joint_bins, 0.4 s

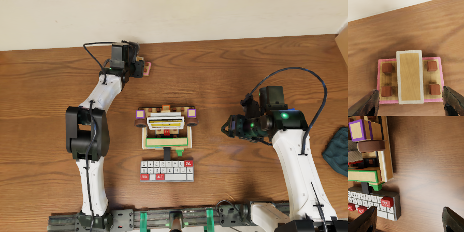R joints -3 76 65 -66 -25 9, 263 -195 181, 20 40 -89, -12 -89 -43, 59. L joints -10 135 105 -15 4 4, 607 145 74, 67 -17 -72, -25 -97 0, 60. Camera 48 -5 911, 35 0 -94, -4 -100 -1

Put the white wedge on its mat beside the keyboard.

128 128 128 128 128 128 165 128 136 131 133 128 128 168
